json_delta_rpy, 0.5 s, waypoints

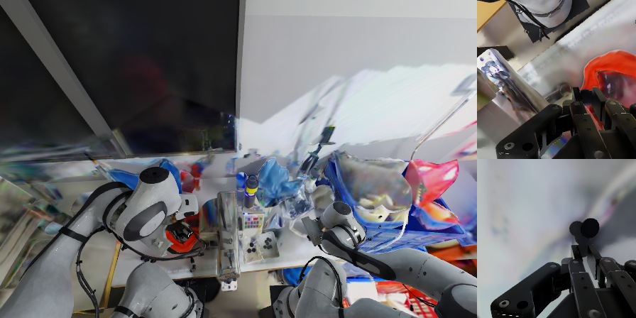R 302 -423 13, 0 0 -100, 96 26 0, 14. L 187 228 338, -11 0 -99, 50 87 -5, 18. Camera -52 35 1065, 65 -3 -76, 0 -100 3

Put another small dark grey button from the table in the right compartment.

{"right": {"position": {"x": 0.2, "y": 0.1, "z": 14.2}, "grip": 0.01}, "left": {"position": {"x": 13.7, "y": -136.3, "z": 48.0}, "rotation": {"roll": 4.8, "pitch": 0.1, "yaw": 0.0}, "grip": 0.01}}
